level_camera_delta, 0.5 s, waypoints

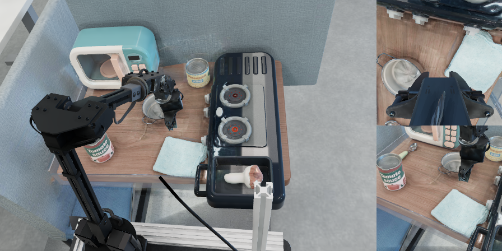R -131 664 535, 3 99 15, 11 14 -98, 31. Camera 744, -10 79 60, 99 13 0

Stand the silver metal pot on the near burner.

R472517541484471502499
